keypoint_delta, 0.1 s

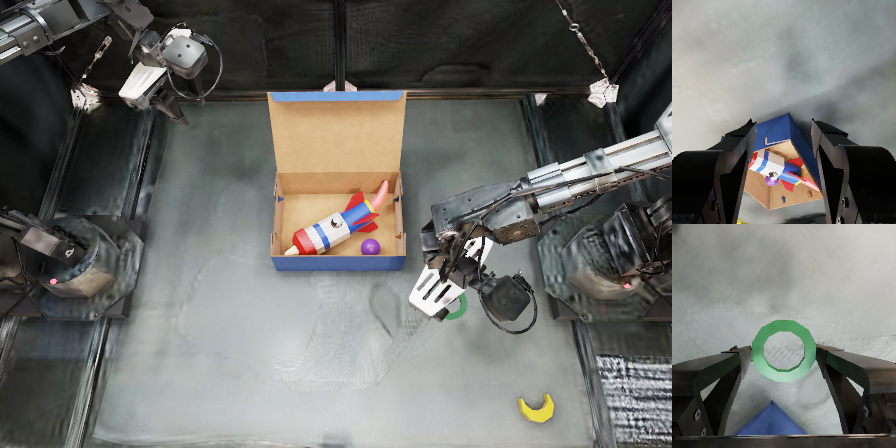R 168 727 212, 20 96 -18, -69 1 -72, 55. L -264 626 523, 31 94 -14, 44 0 90, 42. Camera 828, -2 90 43, 100 2 0

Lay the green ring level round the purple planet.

R480497521489500484502499509 L500500500498500496502500504
